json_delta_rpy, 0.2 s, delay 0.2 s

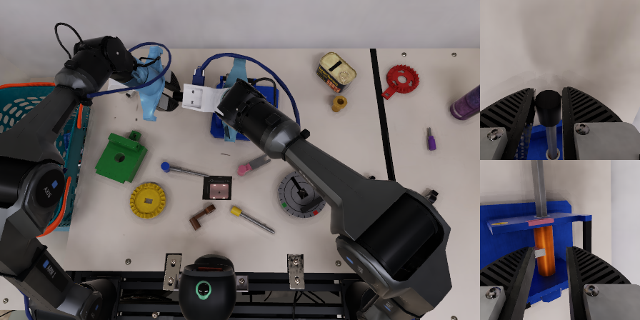R 434 0 100, 53 10 -84, 85 -13 51, 30. L 469 150 48, 22 -27 -94, 96 -9 25, 24. Camera 109 -27 685, 29 1 -96, 1 -100 -1

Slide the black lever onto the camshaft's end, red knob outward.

{"right": {"position": {"x": -14.6, "y": -21.3, "z": 9.9}, "rotation": {"roll": 3.5, "pitch": 1.8, "yaw": -5.5}, "grip": 0.38}, "left": {"rotation": {"roll": 0.0, "pitch": -0.1, "yaw": -0.1}, "grip": 0.00}}
